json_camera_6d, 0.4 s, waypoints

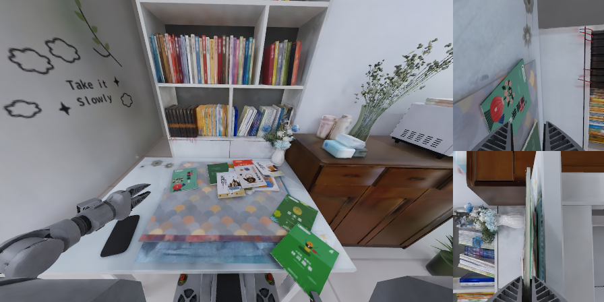R 274 457 393, 14 -45 88, -3 89 46, 6. L -375 180 598, 15 -12 98, 9 -99 -14, 30. Base. Camera 610, 2 -87 -49
{"right": {"position": [0.274, 0.457, 0.393], "rotation": [0.990, 0.093, -0.110, -0.032, 0.888, 0.460], "gripper": 0.006}, "left": {"position": [-0.375, 0.180, 0.598], "rotation": [-0.984, -0.107, 0.142, 0.088, -0.987, -0.136], "gripper": 0.030}, "base": [0.000, 0.000, 0.000]}

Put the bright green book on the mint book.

{"right": {"position": [0.279, 0.405, 0.374], "rotation": [0.989, 0.096, -0.112, -0.028, 0.866, 0.499], "gripper": 0.000}, "left": {"position": [-0.375, 0.180, 0.598], "rotation": [-0.984, -0.110, 0.141, 0.091, -0.987, -0.132], "gripper": 0.030}, "base": [-0.001, 0.000, 0.000]}
